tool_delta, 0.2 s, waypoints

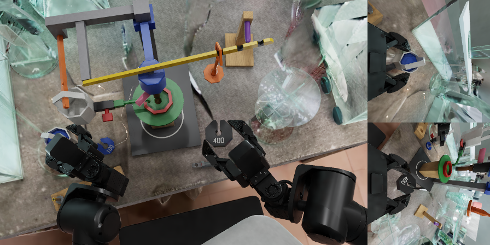R 84 876 180, -42 60 68, 78 -15 61, 69. L -332 939 171, -67 58 47, 58 0 82, 69. Camera 977, 0 97 23, 100 0 0

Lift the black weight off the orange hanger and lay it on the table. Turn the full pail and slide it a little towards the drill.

R457513534498500504459 L502499501500501501459
